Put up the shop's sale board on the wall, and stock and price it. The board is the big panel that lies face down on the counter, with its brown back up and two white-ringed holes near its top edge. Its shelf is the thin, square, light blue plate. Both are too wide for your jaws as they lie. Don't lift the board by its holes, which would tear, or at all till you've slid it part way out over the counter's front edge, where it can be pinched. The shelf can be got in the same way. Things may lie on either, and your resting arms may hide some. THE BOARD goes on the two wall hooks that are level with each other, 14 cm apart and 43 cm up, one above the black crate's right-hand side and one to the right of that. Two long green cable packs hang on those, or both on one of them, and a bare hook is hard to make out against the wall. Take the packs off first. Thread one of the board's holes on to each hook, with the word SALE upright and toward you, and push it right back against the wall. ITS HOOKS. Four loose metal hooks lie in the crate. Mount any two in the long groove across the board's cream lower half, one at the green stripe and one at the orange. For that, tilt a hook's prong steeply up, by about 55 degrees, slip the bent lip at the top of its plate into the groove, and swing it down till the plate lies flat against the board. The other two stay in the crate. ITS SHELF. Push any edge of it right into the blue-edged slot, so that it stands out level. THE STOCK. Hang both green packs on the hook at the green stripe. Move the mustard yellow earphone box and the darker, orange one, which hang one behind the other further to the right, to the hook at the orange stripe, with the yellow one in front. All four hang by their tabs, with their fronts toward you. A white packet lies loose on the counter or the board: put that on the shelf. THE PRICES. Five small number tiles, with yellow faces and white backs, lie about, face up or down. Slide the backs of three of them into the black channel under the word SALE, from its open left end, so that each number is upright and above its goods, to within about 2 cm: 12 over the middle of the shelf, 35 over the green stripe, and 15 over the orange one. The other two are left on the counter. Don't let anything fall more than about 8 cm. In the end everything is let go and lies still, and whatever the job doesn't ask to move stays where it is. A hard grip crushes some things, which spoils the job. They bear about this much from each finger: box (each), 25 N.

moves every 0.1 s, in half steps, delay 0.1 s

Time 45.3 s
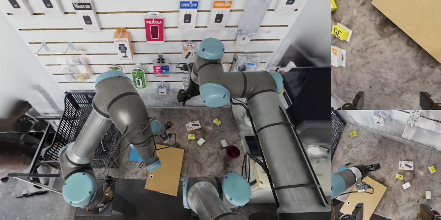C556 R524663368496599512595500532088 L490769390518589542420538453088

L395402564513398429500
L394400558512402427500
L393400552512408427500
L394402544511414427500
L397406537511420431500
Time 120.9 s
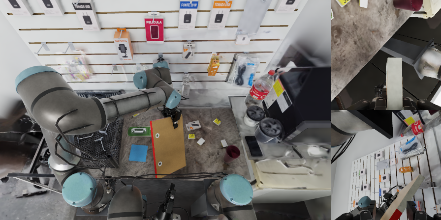C556 R505744295531440574497577564052 L501706361525574438572443460017

L388496547498408537490
L391496542495410533490
L396498535495412529490
L404498530492418528490
L411500525494424523490
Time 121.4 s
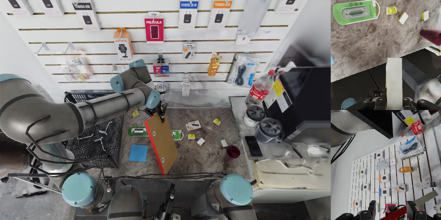C556 R505744295531440574497577564052 L485706368537579451590457500017

L420500519493432519490
L432500515494442515490
L445500511494452511490
L461500506495466509490
L474498502497478505490
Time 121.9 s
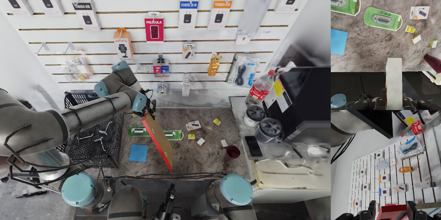C556 R505744295531440574497577564052 L475706371544581461589465528017

L486498500498488502490
L492498499500494502490
L496500499
hold
hold
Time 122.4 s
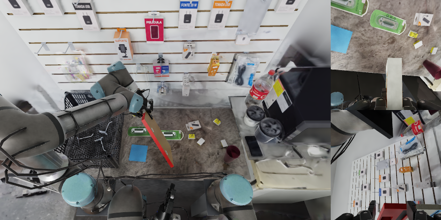C556 R505744295531440574497577564052 L473706371545581463588467535017

hold
hold
L494502503494496499490
L474506512479486497490
L441512526459468495490
L406514544436448490490
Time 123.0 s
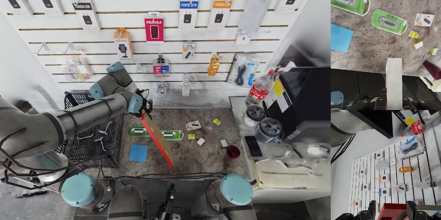C556 R505744295531440574497577564052 L472706371546580462587468538017

L371512566414428484490
L338508589399408474490
L310504614391390463490
L287502634389378455490
L328500611415402463490
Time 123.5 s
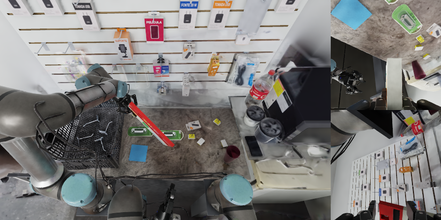C556 R505744295531440574497577564052 L452708381569556454562487577017

L316504615423402462490
L311510610431406463490
L312514603437410464490
L339516583450426470490
L384512557466448479490
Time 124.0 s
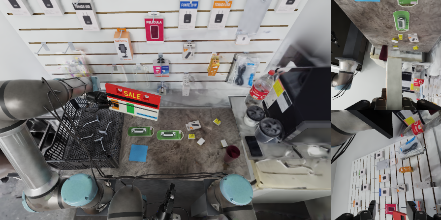C556 R505744295531440574497577564052 L424708398595524481516517597017

L429510536480468487490
L461506521491484493490
L482504511495492497490
L491502506
L494502503
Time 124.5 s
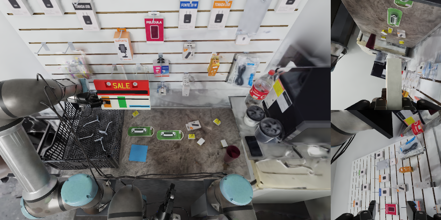C556 R505744295531440574497577564052 L413709403599516495500527596017

L496502503
hold
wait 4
L502494510498500500490
L501490520496500499490
L501484530494500499490
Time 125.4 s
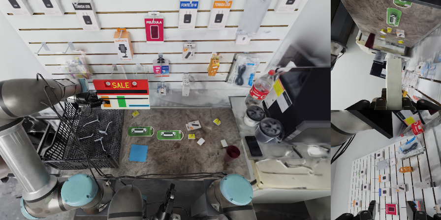C556 R505744295531440574497577564052 L412709404599516496499528596017

L500482538492500499490
L499484531494500499490
L500484535492498499490
L500484535492498499490
L501488528494498499490
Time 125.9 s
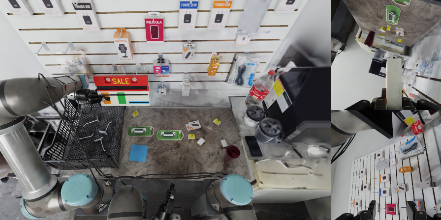C556 R505744295531440574497577564052 L412707409599515496499531595017

L501494532
L502498536
L501506534
L501510532
L503516528
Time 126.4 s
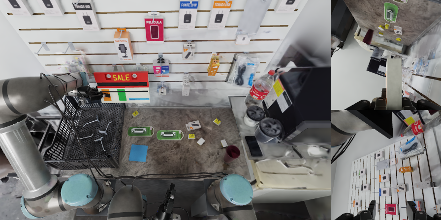C556 R505744295531440574497577564052 L412706414599515496499533594017

L502518524
L503522528
L503524530502500500490
L502522526
L503520528508500499490
